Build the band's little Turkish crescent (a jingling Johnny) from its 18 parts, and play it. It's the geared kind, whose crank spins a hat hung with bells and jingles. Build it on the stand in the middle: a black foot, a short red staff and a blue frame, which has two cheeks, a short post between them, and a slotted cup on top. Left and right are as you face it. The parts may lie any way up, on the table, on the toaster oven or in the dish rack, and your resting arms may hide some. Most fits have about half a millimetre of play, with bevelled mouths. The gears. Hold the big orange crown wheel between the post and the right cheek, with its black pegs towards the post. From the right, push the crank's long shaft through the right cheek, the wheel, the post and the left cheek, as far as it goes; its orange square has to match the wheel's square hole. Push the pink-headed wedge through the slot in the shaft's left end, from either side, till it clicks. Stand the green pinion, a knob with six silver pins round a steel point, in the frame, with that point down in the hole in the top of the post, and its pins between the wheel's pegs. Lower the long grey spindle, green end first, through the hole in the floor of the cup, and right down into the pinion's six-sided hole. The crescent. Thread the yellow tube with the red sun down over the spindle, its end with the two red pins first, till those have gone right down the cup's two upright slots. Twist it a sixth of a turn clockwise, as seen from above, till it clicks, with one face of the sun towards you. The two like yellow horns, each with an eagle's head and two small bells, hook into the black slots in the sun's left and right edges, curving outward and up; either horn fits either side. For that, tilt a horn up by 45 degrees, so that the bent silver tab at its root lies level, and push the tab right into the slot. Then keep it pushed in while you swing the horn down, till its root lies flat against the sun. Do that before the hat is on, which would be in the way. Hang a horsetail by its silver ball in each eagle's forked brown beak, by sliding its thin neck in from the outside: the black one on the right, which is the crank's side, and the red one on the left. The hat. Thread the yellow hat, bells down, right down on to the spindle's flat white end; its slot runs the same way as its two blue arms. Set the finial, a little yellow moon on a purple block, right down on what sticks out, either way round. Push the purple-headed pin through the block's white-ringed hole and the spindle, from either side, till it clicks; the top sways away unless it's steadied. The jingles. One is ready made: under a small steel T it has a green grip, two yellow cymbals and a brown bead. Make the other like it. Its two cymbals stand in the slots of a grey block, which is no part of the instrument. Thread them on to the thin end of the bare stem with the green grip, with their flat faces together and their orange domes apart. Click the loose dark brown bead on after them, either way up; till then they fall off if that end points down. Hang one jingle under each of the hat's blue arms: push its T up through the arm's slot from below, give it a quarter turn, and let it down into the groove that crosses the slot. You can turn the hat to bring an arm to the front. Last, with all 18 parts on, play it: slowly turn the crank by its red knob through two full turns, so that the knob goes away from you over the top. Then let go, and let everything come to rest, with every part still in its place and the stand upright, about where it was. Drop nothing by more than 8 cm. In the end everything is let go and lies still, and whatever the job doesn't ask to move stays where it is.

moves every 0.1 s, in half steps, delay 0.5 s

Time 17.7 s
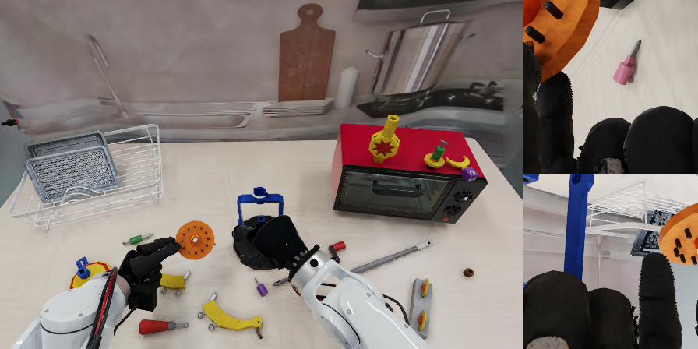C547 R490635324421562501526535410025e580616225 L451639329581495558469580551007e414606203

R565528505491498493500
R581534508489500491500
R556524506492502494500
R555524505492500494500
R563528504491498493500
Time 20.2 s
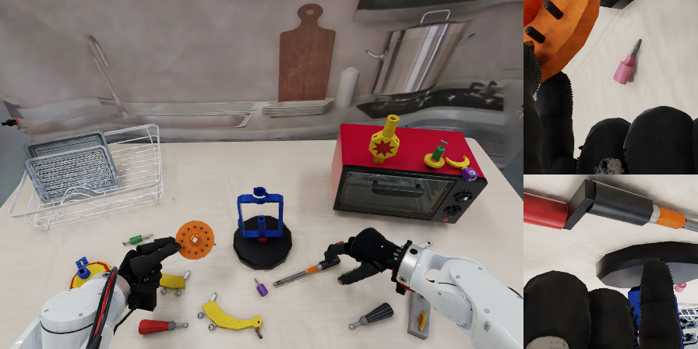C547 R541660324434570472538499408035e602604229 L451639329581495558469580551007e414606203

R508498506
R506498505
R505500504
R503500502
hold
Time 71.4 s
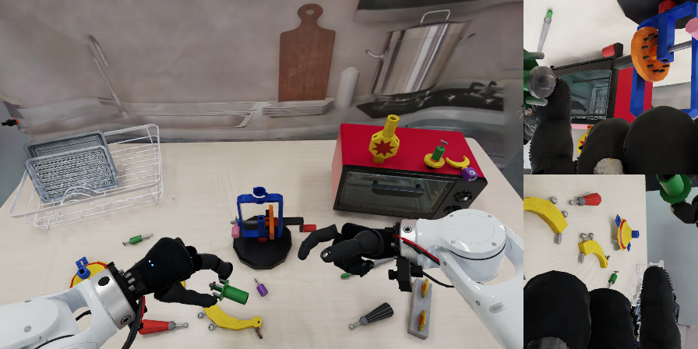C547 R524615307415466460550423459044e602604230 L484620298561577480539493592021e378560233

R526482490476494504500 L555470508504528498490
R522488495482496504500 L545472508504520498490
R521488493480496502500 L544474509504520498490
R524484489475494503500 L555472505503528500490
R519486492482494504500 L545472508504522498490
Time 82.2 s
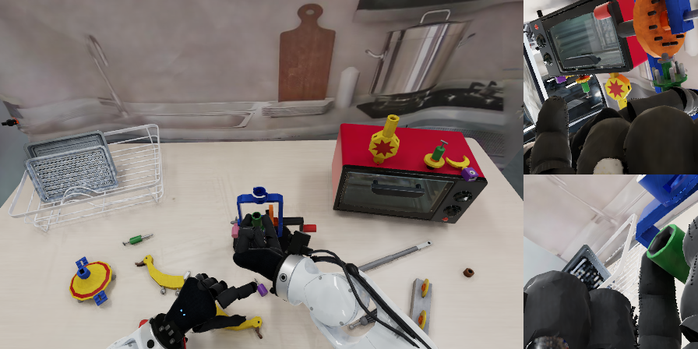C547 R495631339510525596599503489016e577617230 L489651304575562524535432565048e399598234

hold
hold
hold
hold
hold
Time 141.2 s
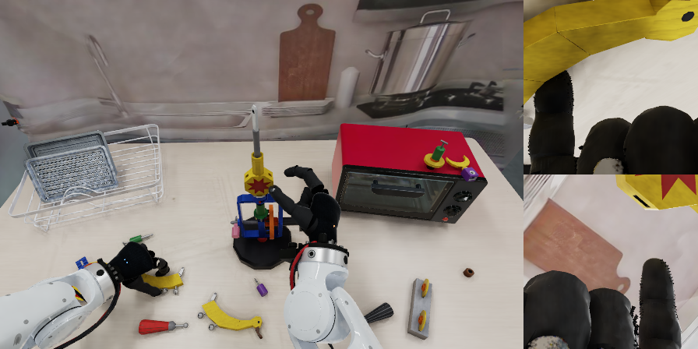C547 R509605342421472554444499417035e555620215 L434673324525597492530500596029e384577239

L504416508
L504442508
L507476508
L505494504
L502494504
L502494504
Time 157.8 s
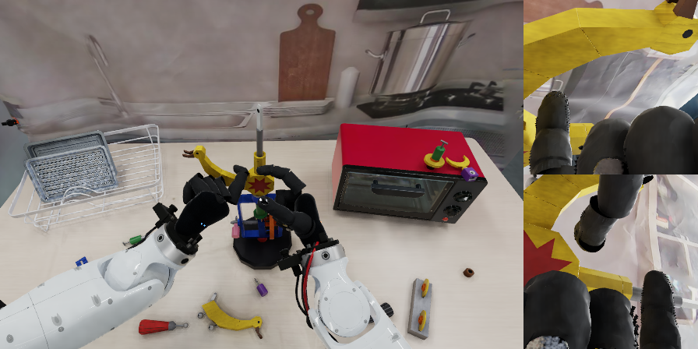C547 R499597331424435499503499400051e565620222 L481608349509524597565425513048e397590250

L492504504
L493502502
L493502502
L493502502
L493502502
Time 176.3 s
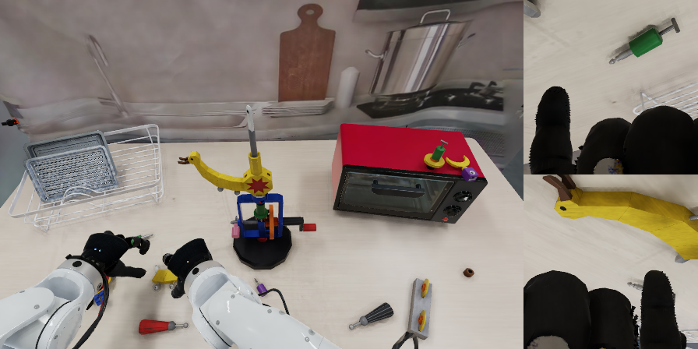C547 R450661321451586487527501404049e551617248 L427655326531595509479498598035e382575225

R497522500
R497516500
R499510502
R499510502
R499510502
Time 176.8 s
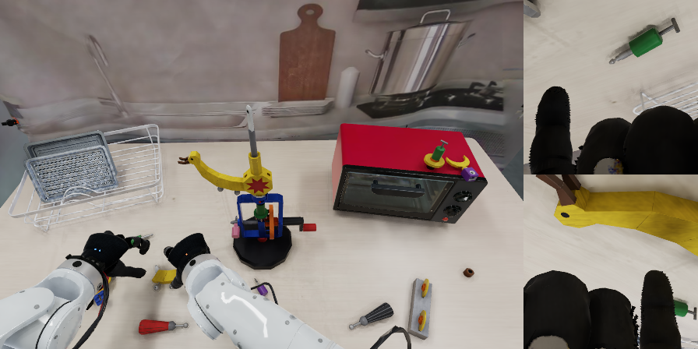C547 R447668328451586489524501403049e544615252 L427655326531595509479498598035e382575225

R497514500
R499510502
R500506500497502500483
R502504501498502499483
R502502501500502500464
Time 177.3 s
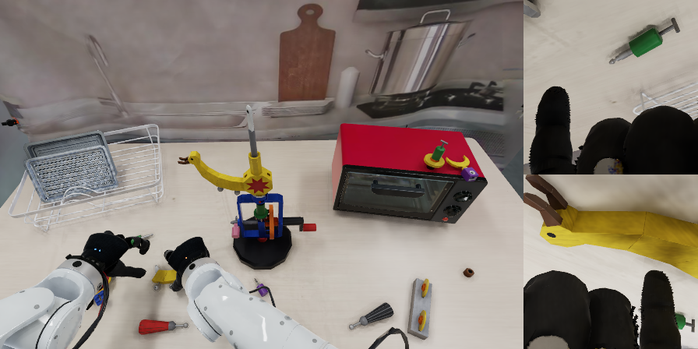C547 R446671328451587489524501403049e542614252 L427655326531595509479498598035e382575225

R504504501500502500470
R506506499498500499479
R506506499498500499479
R506504499498500499479
R506504499
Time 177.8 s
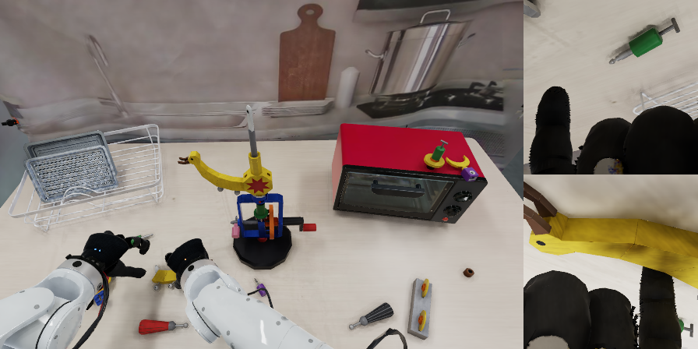C547 R445672328451586489524501403028e541614252 L427655326531595509479498598035e382575225

R503504500
R503504500
R503504500
R503504500
R503504500
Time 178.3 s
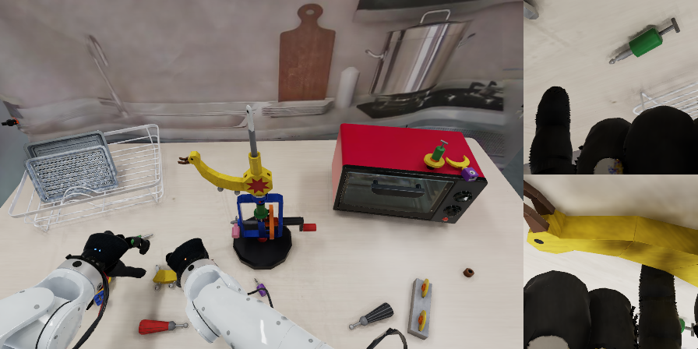C547 R446672328451586489524501403024e542614252 L427655326531595509479498598035e381574224

R503504500
R503504500
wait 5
R503480500 L518480496500502490500
R503456500 L535460494499502479500
R502428497507498501490 L543450493501502476500
R503408492513494500490 L543452493501502476500
R522418482521488493490 L546456493499502476500
R534428476527484488490 L547456496500502477500
R541440471526482487490 L547462499500502477505
R539442473524482489490 L541468499499502479505
R530454478519486492490 L531474499500500484500
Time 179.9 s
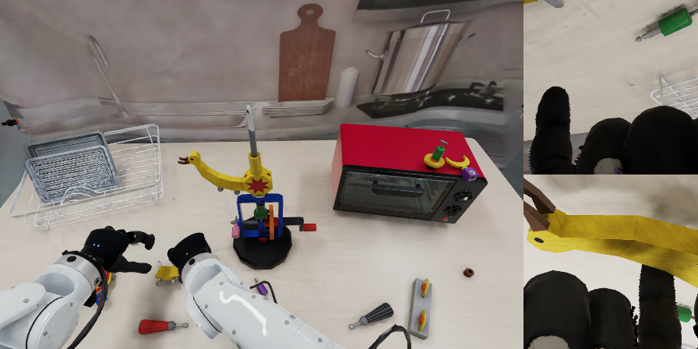C547 R450663327454588490524501403024e548615252 L435646325547588508480502598035e380572224

R529454480518488494490 L531476499501500486500
R539448480520486491490 L536476500501500483500
R539450480519486492490 L536476500500502484500
R539448483519486492490 L534474502500502484500
R544444486520486491490 L534472502499500482500
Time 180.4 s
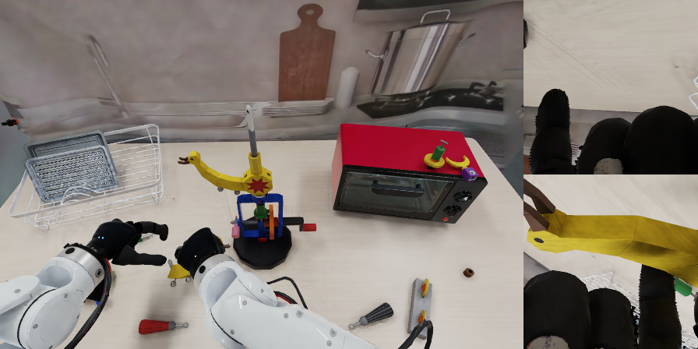C547 R461652323466594502536515408024e563615251 L444637325562578507481506598039e380571223

R541446489520488491490 L532474502501500483500
R541446494522488492490 L533472500501500483505
R544444496523486490490 L536470500499500482505
R536448500519486492490 L533474500500502484500
R532446508522486492490 L533472500500502484500
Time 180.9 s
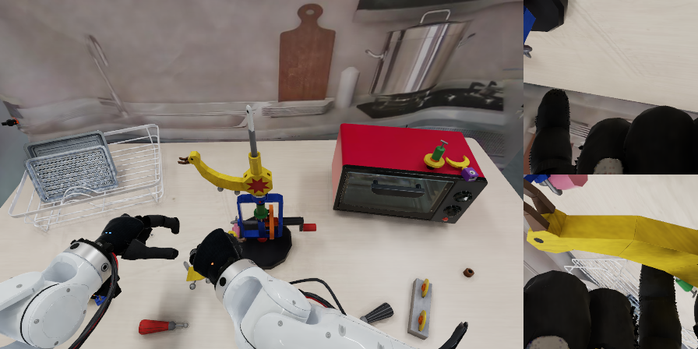C547 R475641319476596515548525416024e579612251 L454631326573568507483509598039e381574223

R539442515526484490490 L536468500499500482500
R530452514519488492490 L530472498500500484500
R528452520519488492490 L530472498501502483500
R531446525524484489490 L537466499501502480500
R525456523519488492490 L528474500500500484500
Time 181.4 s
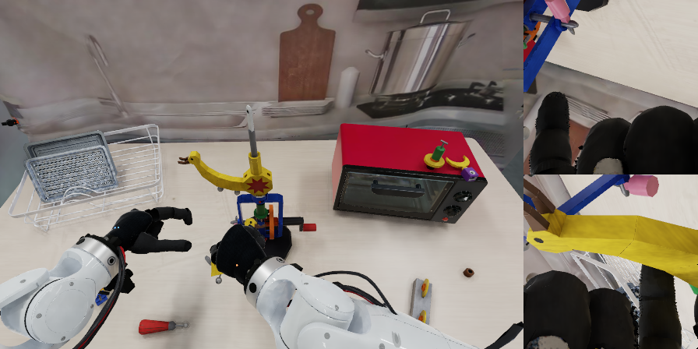C547 R487632319484595528558532425024e592606251 L461625326582557506485512598043e382577223

R524458524519488492490 L530472501500500484500
R530454529523484487490 L538468500499500482500
R526460525519488489490 L531474499500502487500
R525460523517488488490 L531476499498502486505
R534456524520482485490 L538470500498500480505
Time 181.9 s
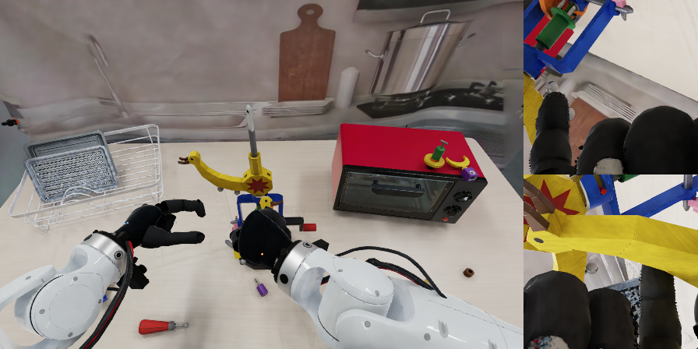C547 R497623325490590543569537437024e602597252 L469618326590544505487515598043e385581223

R528462522516488490490 L532476498500500484500
R531466522517488488490 L533476500500502484500
R535462523521480483490 L542470502498502480500
R528470520514488488490 L530480501500500487500
R522472517514488488490 L529478502498500486500
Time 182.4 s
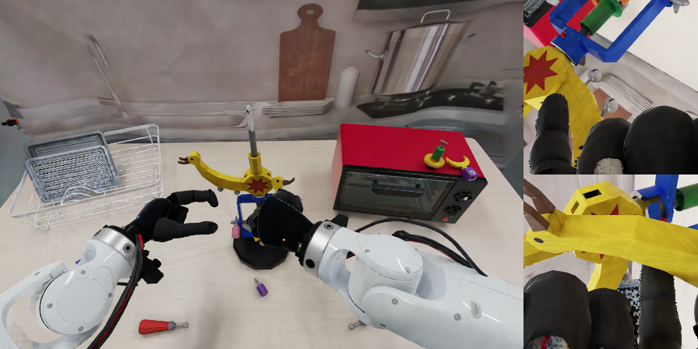C547 R506615331496583555579536451024e609588252 L477611326595530504490517598046e388586224

R526468518519480482490 L538470504498502480500
R530464529525478481490 L542464505500502477500
R520464529525478484490 L539466505500502477500
R508478516515486491490 L523480503498502486500
R499480514513488493490 L519482505500502487505
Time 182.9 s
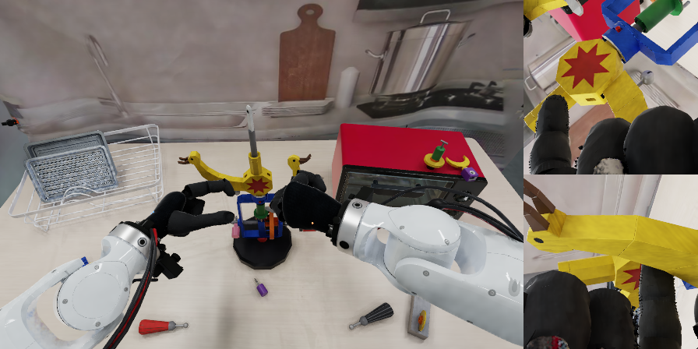C547 R516608337499575566589531467024e616579251 L486604327599515504493519598047e393593225

R490480515517486491490 L521478506498500486505
R490482515516486492490 L520478503498500486500
R488490506508490496490 L512488501499500492500
R488492506507492498490 L510490500501502493500
R483492505508490496490 L512490501499502492500
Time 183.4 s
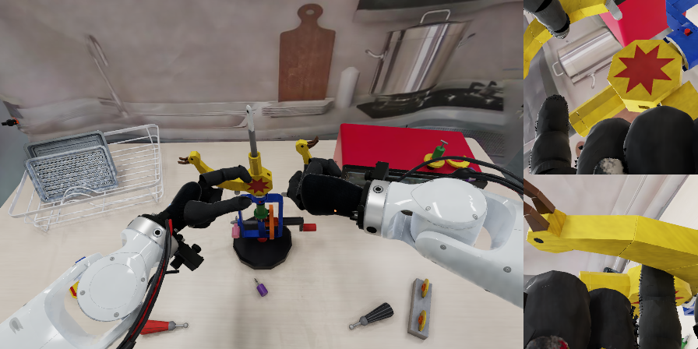C547 R522602344498562578596522484024e618574251 L494596328600499502498520598049e399599227

R485492506508490496490 L512490501499500492500
R485490503508490496490 L510490500501500493500
R485492503508492496490 L509490502499502494500
R485492503510492497490 L509490502498502493500
R484494500507492498490 L509492502499500494500e514510498
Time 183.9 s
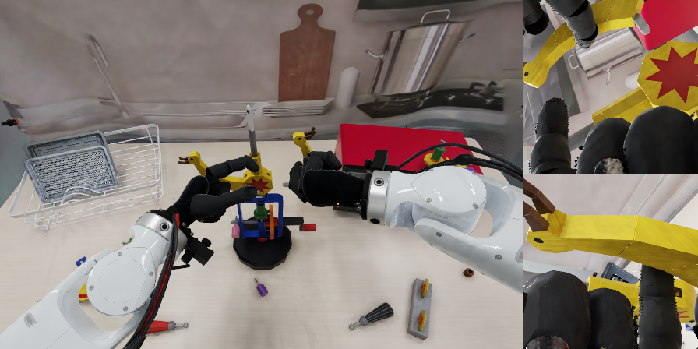C547 R522600348496555583598519492024e617574253 L497592329600490502500520598051e403602228

R487496497503494500490 L504498501
R487496494
R488498493
R488498493
R488498493
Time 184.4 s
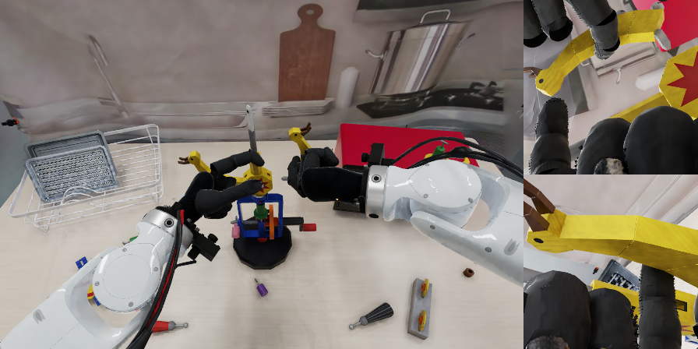C547 R521599351494549587599515498024e616574255 L499589330599484501502520598051e405604229

R491496495
R495498496
R497498498
hold
hold
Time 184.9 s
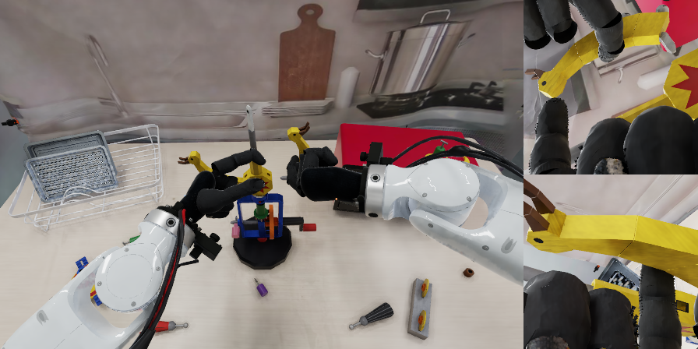C547 R521598351493548587599515499024e616575256 L499589330599484501502520598051e406605229

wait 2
R494502501
R489502501498500499490
R488502503
R492500504498502499490
R498500503
hold
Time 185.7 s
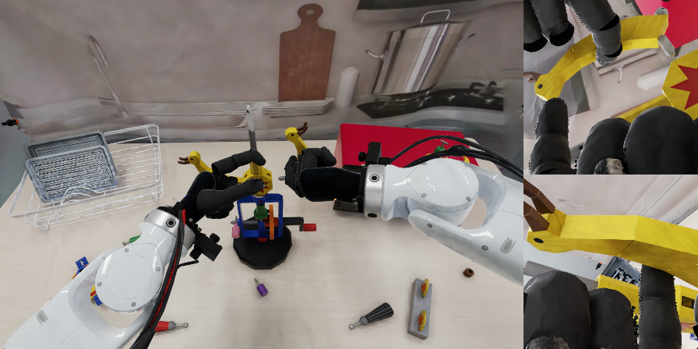C547 R519598350492548587599515500024e616575256 L499589330599484501502521598051e406605229

hold
hold
R499500502
R497500500
R497500500
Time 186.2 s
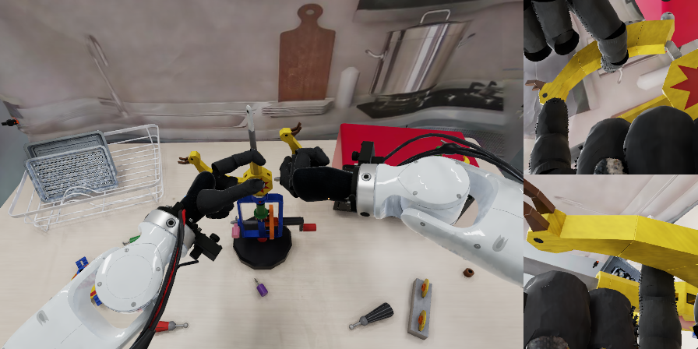C547 R517598350493549587599514500024e614576257 L499589330599484501502521598051e406605229

R494500501
R490500500
R488500499
R488500499
R489500501
R494500501
hold
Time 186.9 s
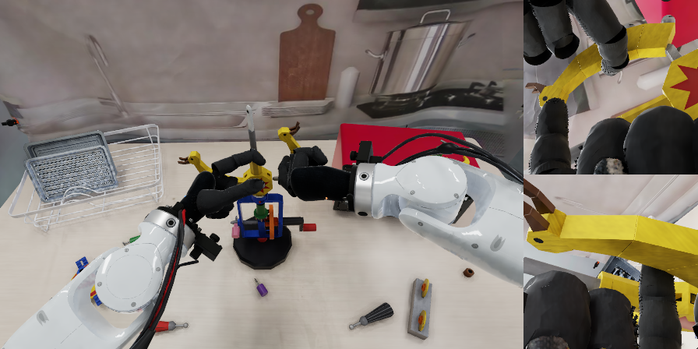C547 R516598350493549587599514500024e614576258 L499589330599484501502521598051e406605229

hold
hold
hold
R494502501500498500490
R489502501
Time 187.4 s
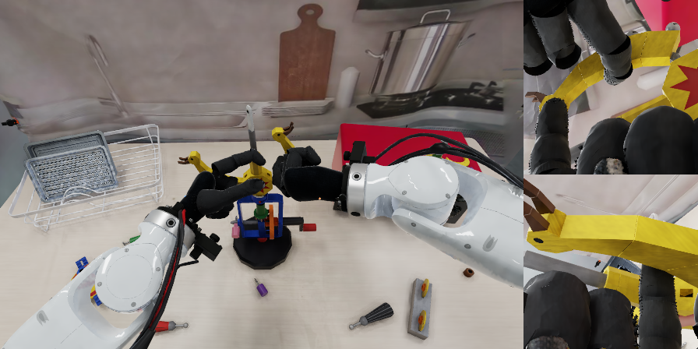C547 R514598350493549587599515500024e613577259 L499589330599484501502521598051e406605229

R484502500
R487500500
R493502499500498503490
R497500500501500506490
R503504500500500513490
R504506498498500519490
R507510498498500522490
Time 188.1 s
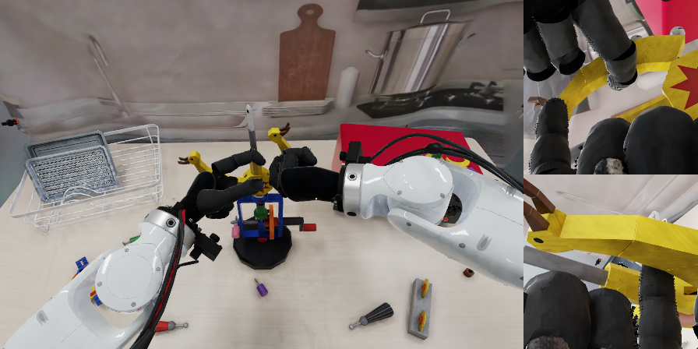C547 R512599350492549587599515501024e612578260 L499589330599484501502521598051e406605229

R508510499499498524490
R508512499499498527490
R508512499498500529490
R504510498498500516490
R501504498
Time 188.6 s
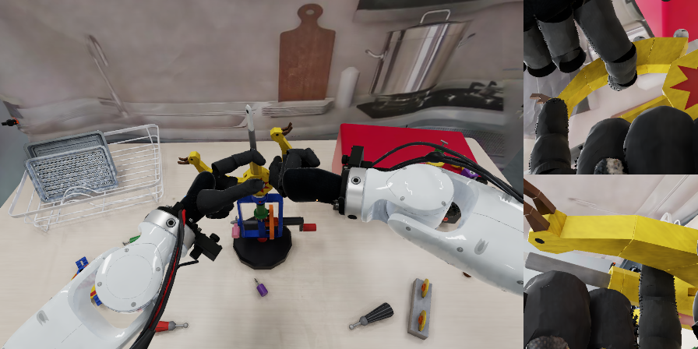C547 R512599351487548587597524501023e612579259 L499589330599484501502521598051e406605229

hold
hold
hold
R501506498500502513490
R504510498502504527490
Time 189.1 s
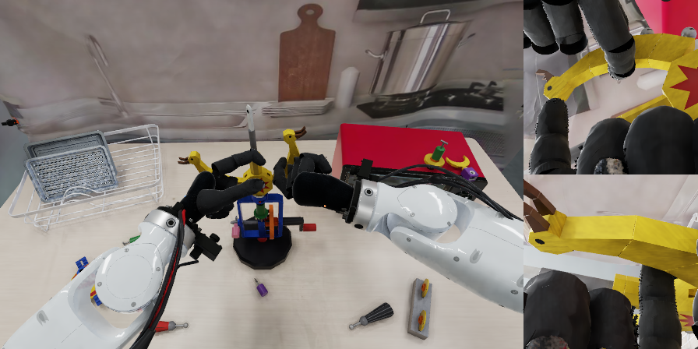C547 R514601351478545586591542501023e612583255 L499589330599484501502521598051e406605229

R506514499501504531490
R506514499499502530490
R506514499499500530490
R504514501499500530490
R502510501499500517490
R500510500499500517490
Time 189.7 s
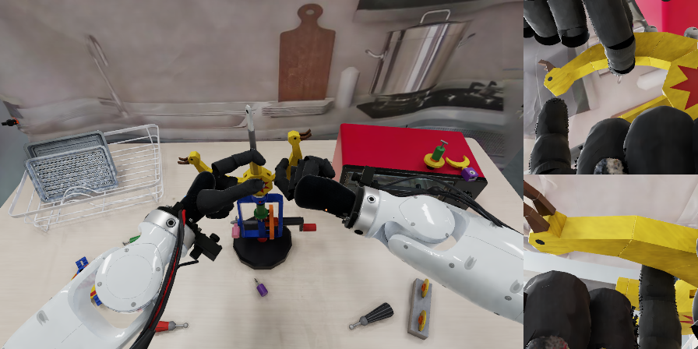C547 R515602350474542587585553500023e611585254 L499589330599484501502521598051e406605229

R501512498499500524490
R501510498499500517490
R501510498500498516490
R501512498500498523490
R500508500499500514490
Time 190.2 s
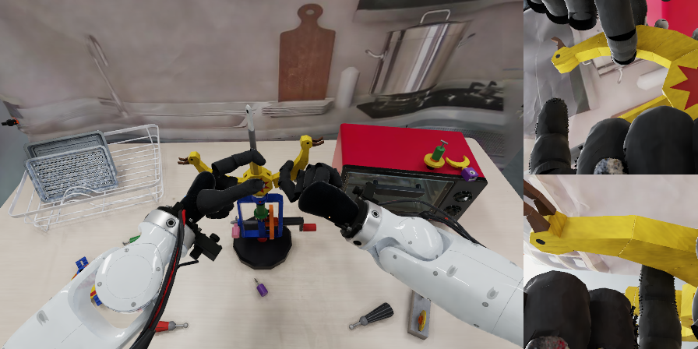C547 R517605351466535587571571499023e606592253 L499589330599483501502521598051e406605229

hold
hold
hold
hold
hold
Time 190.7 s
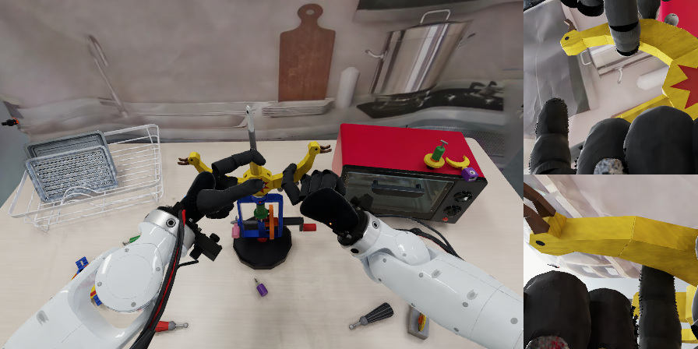C547 R518607350460529587556583499023e602597253 L499589330599484501502521598051e406605229

R498498499502502501490
R500498497502502501514
hold
hold
R502500501500500500493
R502502501500500500491
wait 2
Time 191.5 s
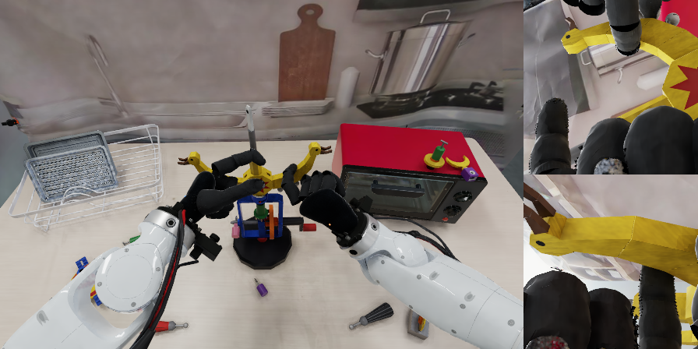C547 R517607350460528587556583499030e601598252 L499589330599484501502521598051e406605229

hold
hold
R502500501500500500537
R500500500500500500537
R500498500500500500515
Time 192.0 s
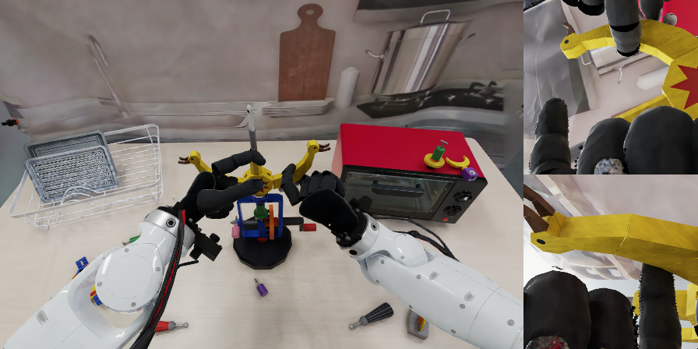C547 R517607350460528587556583499025e601598252 L499589330599484501502521598051e406605229

hold
hold
hold
hold
hold
hold
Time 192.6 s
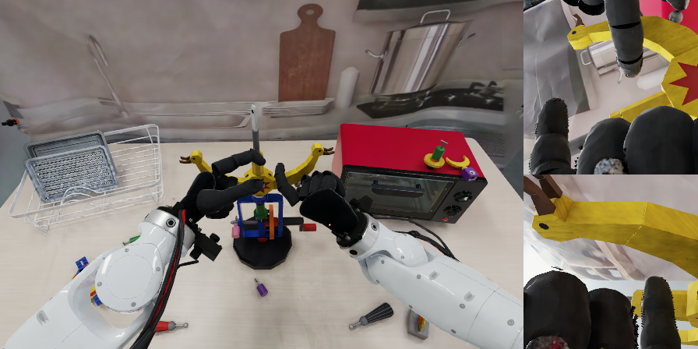C547 R517607350460528587556583499058e602597252 L499589330599484501502521598051e405604229

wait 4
R508494481 L483520486501502511500
R517488462 L465540473503502522500
R514492466 L470534476502502517500
R514492466 L471534475502502517500
R517488460e519496459 L465542470504502524500
R513492467e513502462 L471534475502502520500
R508496483 L471534475501502518500
R503500492 L465540470503502522500
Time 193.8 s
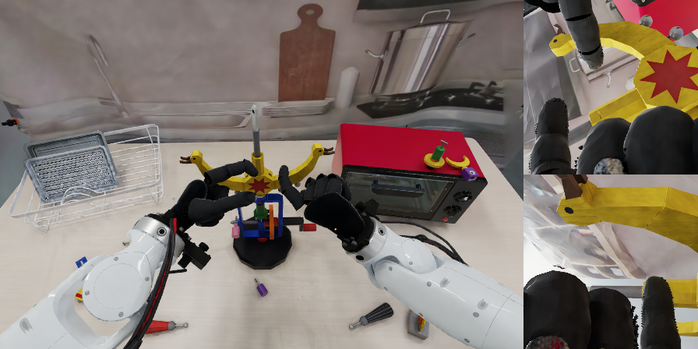C547 R520606346460528587556583499058e605596249 L495594327600493500501520598051e401600226

R501500496 L471534475504502518500
L471534475504502518500
Re493512489 L465542470503502522500
Re490514487 L471534475501502518500
L471534475501502518495
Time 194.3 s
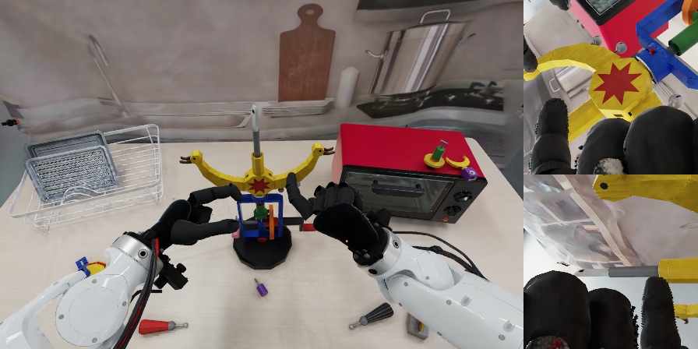C547 R522604340460528587556583499058e608595243 L487604320599511498500518598051e392592221

L465542470503504522495
L473534476502502517500
L471534475502502520500
L465544470503502525500
Re490514490 L471536475501502518500
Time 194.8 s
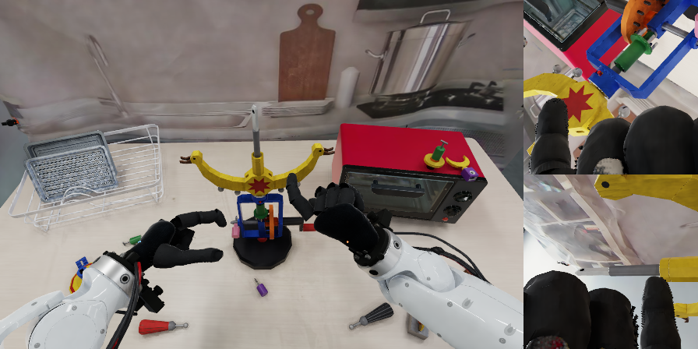C547 R523604340460528587556583499058e608596241 L478614313595531497498515599051e385580218

Re489514489 L471536475502502517500
L464544471503502522500
L470538476501502518500
L471538472501502518500
L464546469501502524500
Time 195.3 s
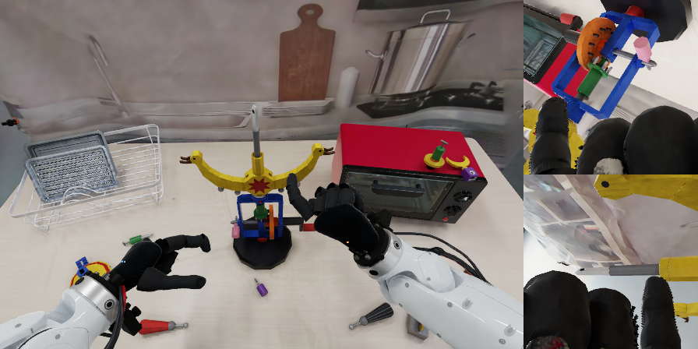C547 R522604339460528587556583499058e607597241 L470624306588548496498513599048e380570217

L471540472501502518500
L470538474501502518495
Re492510491 L464546469501502524495
Re492512491 L471540472501500518500
L471540472501500518500
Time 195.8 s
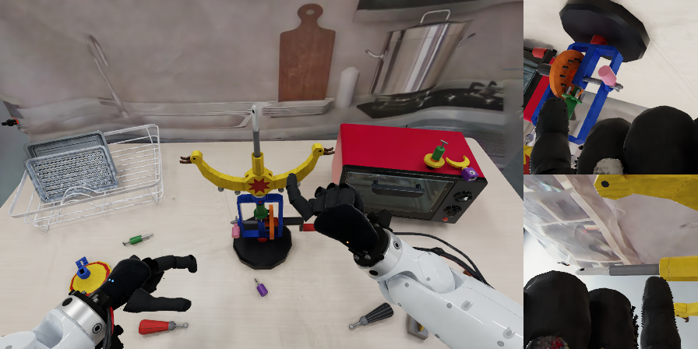C547 R523604339460528587556583499058e606598240 L462634300577564496498509600048e378563218

L464546469501502524500
L470538474501502518500
L471536475502502517500
L470538474502502520500
L471538472501500518500
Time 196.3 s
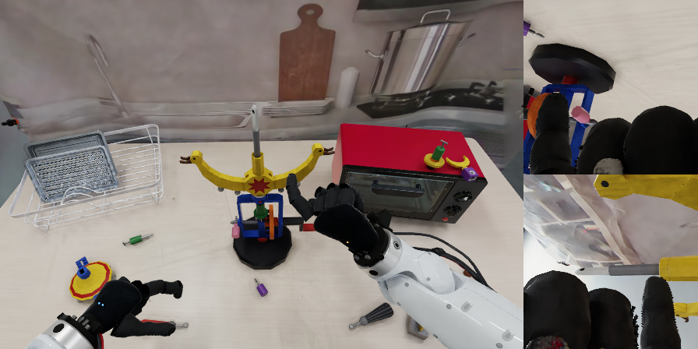C547 R522604339460528587556583499058e605599239 L455643294566575496498507600043e377559219

L484522482500500510500
L488518486499500507500
L486520489501502508500
Re492508494 L486520486500500510500
Re492510494 L487516487501500508500
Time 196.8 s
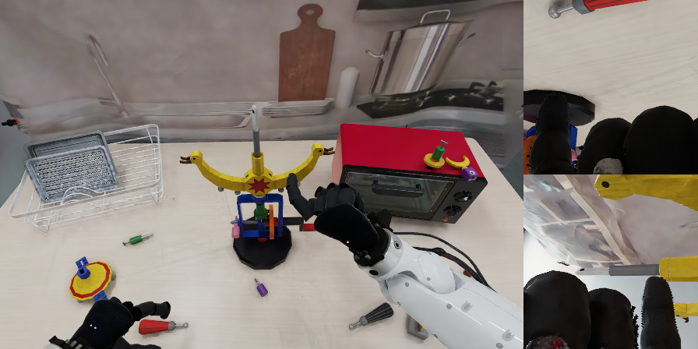C547 R523604339460528587556583499058e605599239 L447652288551586497499504600043e377558218

L493512489501500506500
L492512491
L493512492499500504500
L492512491501500506500
L493510492501500506500
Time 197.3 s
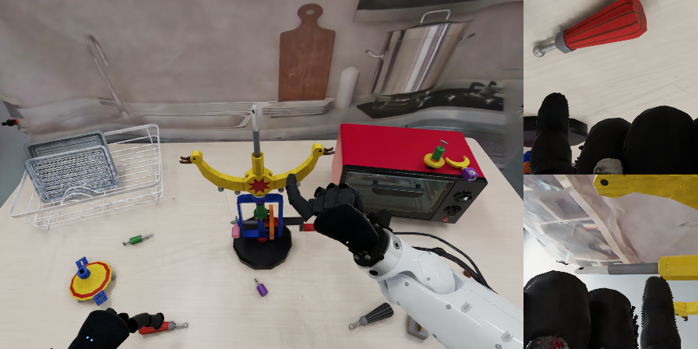C547 R522604339460528587556583499058e605600238 L443657285543590497500503600043e377558218

L497508495
L500504497
hold
hold
hold
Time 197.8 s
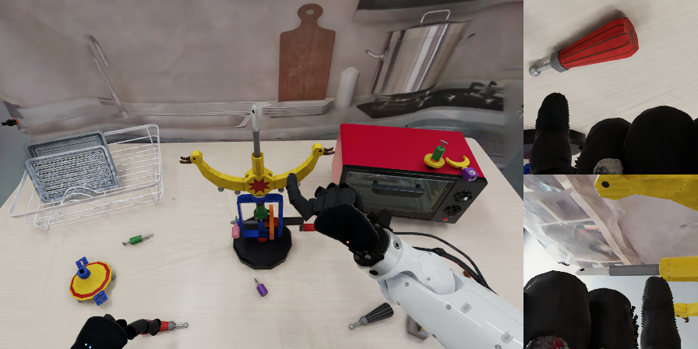C547 R523604339460528587556583499058e604600238 L440660283539592498500502600043e377559217

L496506528501496498500
L491512557504492495500
L490510564505492497500
L492514552504494498500
L497518543504494498500
L496518535504496498500
L501520518
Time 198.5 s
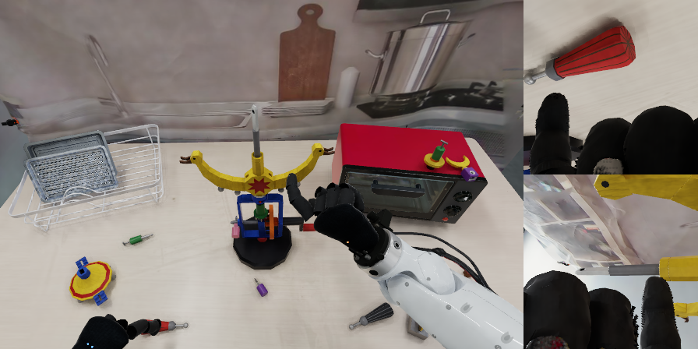C547 R523604339460528587556583499058e604600238 L440662285539592498498503600043e378562216

L502522507
L504520501
L504516501
L504510501
L504510501
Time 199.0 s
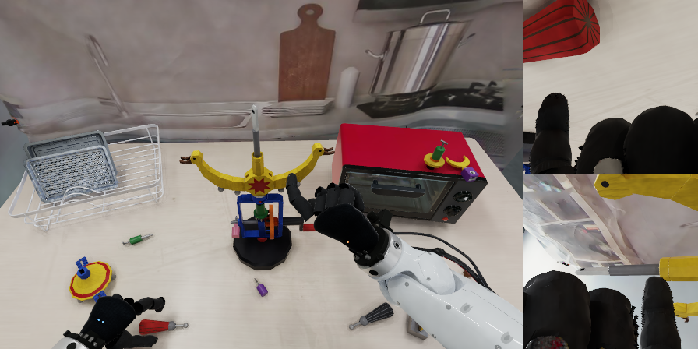C547 R523604339460528587556583499058e604600238 L439666296541591503494500600043e381572213

L504512501
L503514500
L503510500
L502502501500500500460
L502500501500500500460
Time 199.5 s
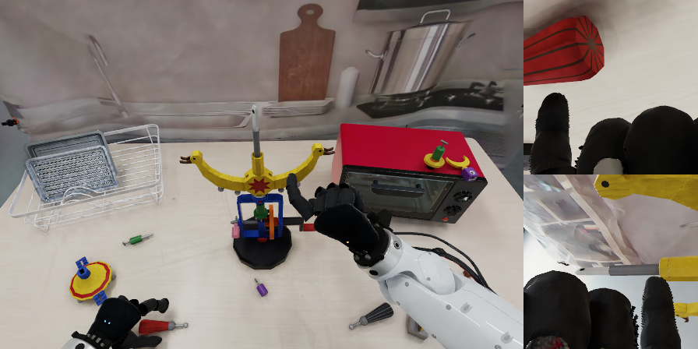C547 R523604339460528587556583499058e604600238 L440670297541591503493500600043e383577213

L500500500500500500485
L500498500500500500485
L502498501500500500485
hold
hold
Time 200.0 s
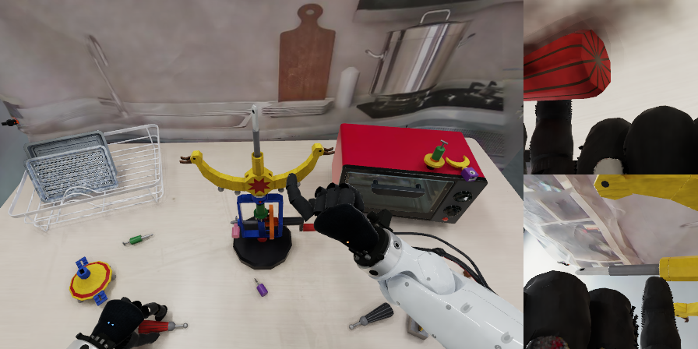C547 R523604339460528587556583499058e605600238 L440672297541591503493500600018e384577213

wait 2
R483492502492502491500 L500476500
R466486501482506481500 L500452500
R460474496481506480500 L504434508502500494490
R459472493482504481500 L507430513503498487490
R474480495490502487500 L505454509503498490490
R472480496488504486500 L511464519504498482490
R467484497481506480500 L515462530505496471490
R458470492482506478500 L509456543509496466490
R458470492482506478500 L507458543509496466490
